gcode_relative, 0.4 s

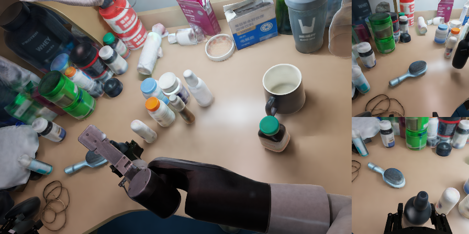R 382 132 120, 66 57 -50, 63 -77 -4, 47. L 263 414 143, 74 -35 -57, -43 -90 0, 69. Camera 74 -235 706, 51 29 -81, -13 -91 -40

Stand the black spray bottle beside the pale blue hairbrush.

T1 G91 G1 X-39.4 Y77.9 Z-9.6 A-1.7 B-1.7 C9.6 S3.7
